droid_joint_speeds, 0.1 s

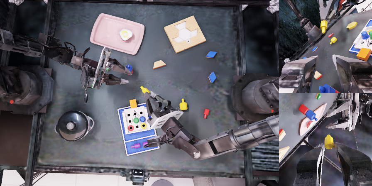R joints 30 13 26 -81 67 1, -23 -25 159, 69 63 -36, -18 63 76, 16. L joints 26 10 57 48 -63 21, 44 54 118, -28 -94 -20, -71 34 -61, 29. Camera -104 4 708, 15 1 -99, 4 -100 0

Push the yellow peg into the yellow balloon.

[-0.05, 0.07, -0.57, 0.92, 0.09, -0.64, 0.98, 0.00, 0.01, 0.00, -0.01, -0.01, 0.01, 0.57]
